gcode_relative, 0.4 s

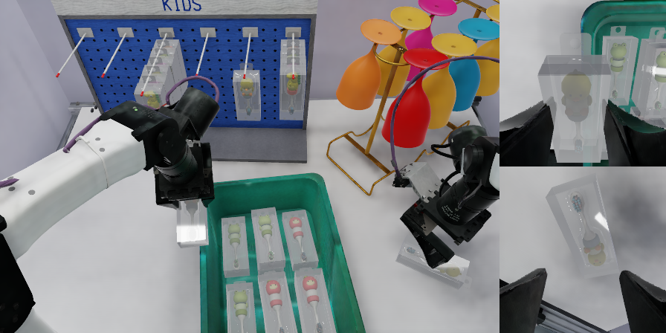R 248 -321 85, 11 15 -98, 67 -74 -4, 71. L 304 139 157, 41 1 -91, 11 -99 3, 47. Camera -122 -4 751, 65 5 -76, 2 -100 -4

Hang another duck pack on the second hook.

T1 G91 G1 X-2.8 Y-0.5 Z0.1 A-0.4 B1.0 C-11.7 S71.6
T2 G91 G1 X13.1 Y45.6 Z15.2 A-1.6 B-11.4 C1.0 S34.7
